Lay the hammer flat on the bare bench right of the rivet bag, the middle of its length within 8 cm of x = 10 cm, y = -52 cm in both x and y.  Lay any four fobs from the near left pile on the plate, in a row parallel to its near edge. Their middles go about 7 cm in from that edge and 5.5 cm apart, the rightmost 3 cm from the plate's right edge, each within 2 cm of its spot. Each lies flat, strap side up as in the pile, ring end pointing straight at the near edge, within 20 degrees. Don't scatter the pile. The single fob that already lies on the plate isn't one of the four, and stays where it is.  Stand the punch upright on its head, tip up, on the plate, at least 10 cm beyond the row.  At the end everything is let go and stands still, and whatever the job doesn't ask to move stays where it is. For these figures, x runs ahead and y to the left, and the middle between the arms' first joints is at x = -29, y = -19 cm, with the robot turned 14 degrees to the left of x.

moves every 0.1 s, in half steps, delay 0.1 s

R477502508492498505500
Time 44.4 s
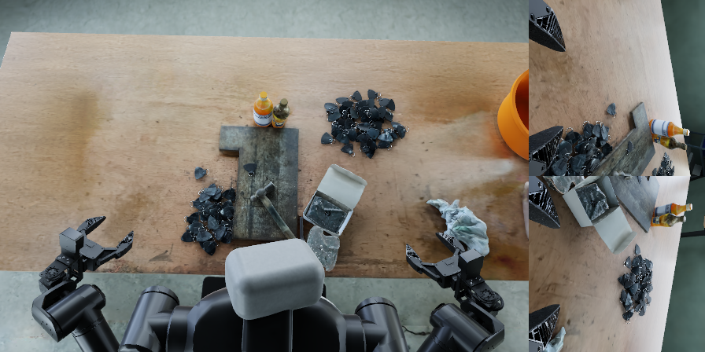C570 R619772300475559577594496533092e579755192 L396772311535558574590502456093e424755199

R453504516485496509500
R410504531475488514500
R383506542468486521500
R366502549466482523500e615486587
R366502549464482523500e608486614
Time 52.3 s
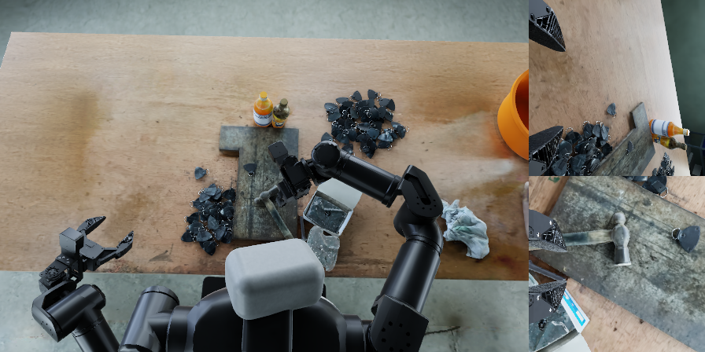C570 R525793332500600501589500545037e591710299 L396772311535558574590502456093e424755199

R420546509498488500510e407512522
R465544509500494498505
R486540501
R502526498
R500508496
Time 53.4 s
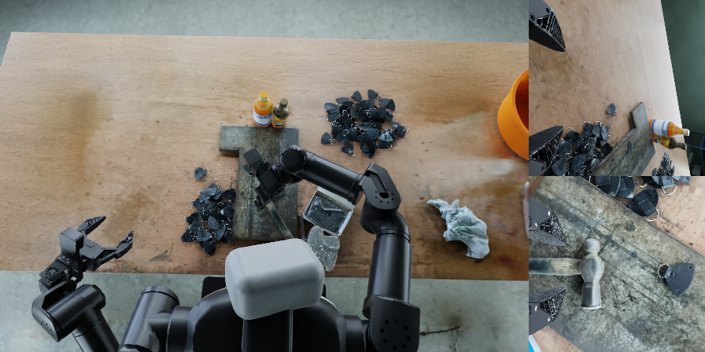C570 R508810334500600500586500552053e572717303 L396772311535558574590502456093e424755199

R498528498498500500460
R500510498498500500460
R500500500500500500460
R498498500500500500473
R498498500500500500475
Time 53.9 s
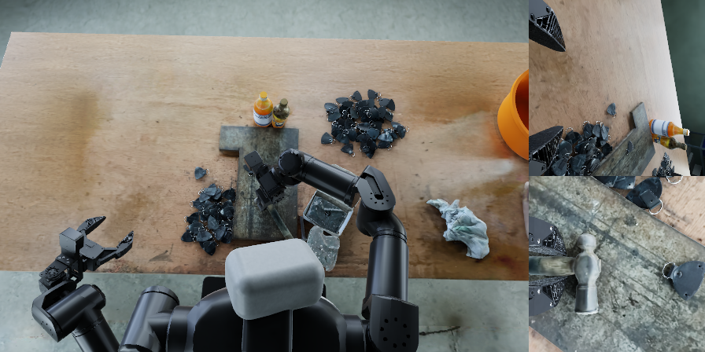C570 R508815334500600499586500551026e570719302 L396772311535558574590502456093e424755199

R498498500500500500475
R498498500500500502475
R498478500
R500458500
R498450506
R497452510
R497472508
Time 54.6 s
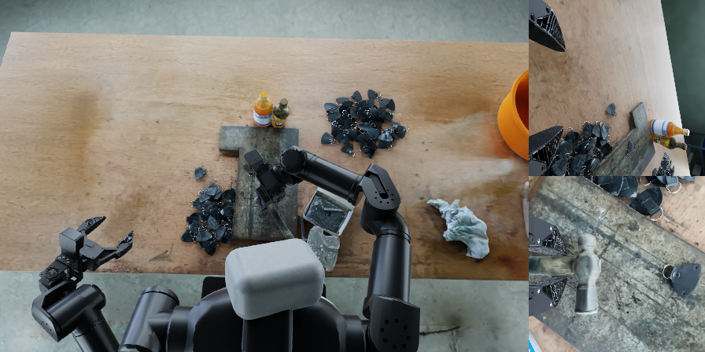C570 R508809333500600498586501551026e572717303 L396772311535558574590502456093e424755199

R499486508
R500494504
R500494504
R498494504
R498494506
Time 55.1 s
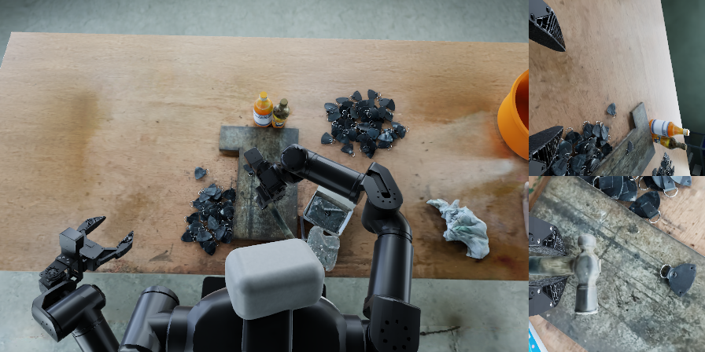C570 R508807333500600499586501552026e573716303 L396772311535558574590502456093e424755199

R498496504
R498496502
R500498502
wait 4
R508478497
R516454495
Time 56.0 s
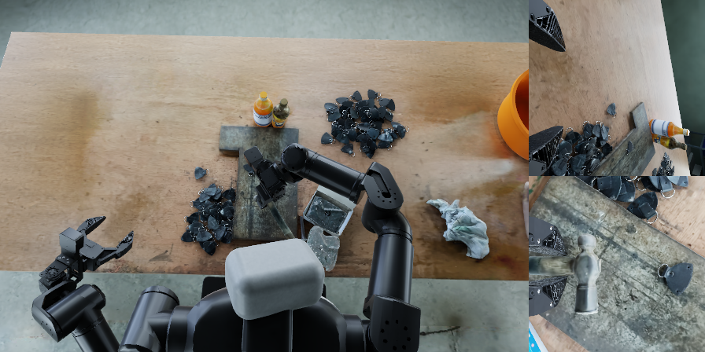C570 R508805334500600499586501551026e575715303 L396772311535558574590502456093e424755199

R545432490500504500490
R573420484502508500490
R609448479502516498490
R622478472500522500490
R634500465500524500490
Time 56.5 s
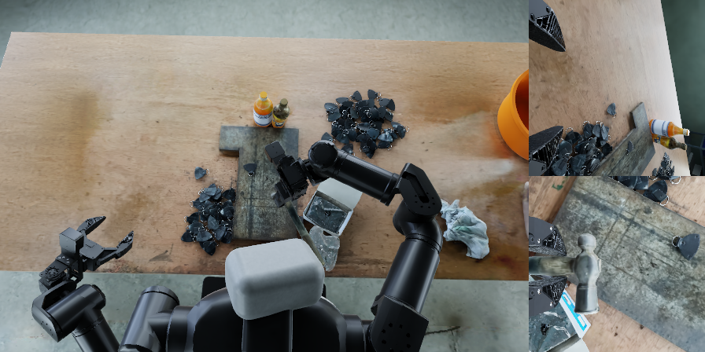C570 R522791331500600499589501546026e590709300 L396772311535558574590502456093e424755199

R631502461500524500490e610480423
R629502461498522500490e598478418
R632502465500522500490
R632502467500524500490
R629502463498524500490
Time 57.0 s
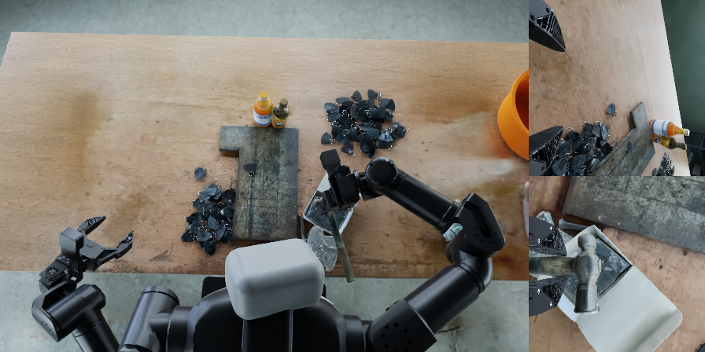C570 R560791322499600500597501523026e619704277 L396772311535558574590502456093e424755199

R629502463500524500490
R632504465500526498490
R625516478498526500490
R620526492498526500490
R606552523500516498490
